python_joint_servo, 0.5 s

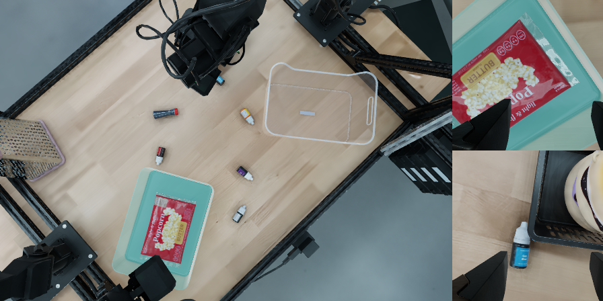R joints -3 103 81 -68 17 71, 79 -136 126, 29 -5 -95, 24 -96 12, 42. L joints -46 78 67 -74 0 50, -171 294 173, -7 -5 -100, 11 99 -6, 41. Camera -127 25 699, 6 -6 -100, -68 -73 1
right.servo_j([-0.055, 1.804, 1.417, -1.194, 0.305, 1.231])
right.gripper.move(0.042)
left.servo_j([-0.800, 1.358, 1.169, -1.289, 0.003, 0.871])
left.gripper.move(0.041)

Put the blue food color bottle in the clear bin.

right.servo_j([0.094, 1.857, 1.188, -0.906, 0.401, 1.534])
left.gripper.move(0.042)
